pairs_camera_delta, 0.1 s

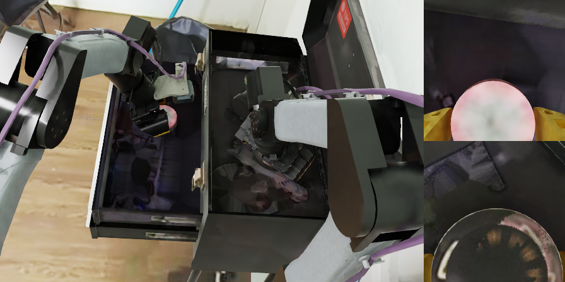R 125 18 849, 20 19 96, 76 59 -27, 92. L -107 -55 932, 37 45 81, 16 83 -54, 59. Camera 700, 14 -56 -82

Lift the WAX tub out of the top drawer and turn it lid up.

R: position x=+0 y=+0 z=+0 grip=+1 | L: position x=-2 y=+3 z=+10 rotation rx=+0.1 ry=-0.3 rz=-0.4 grip=-13
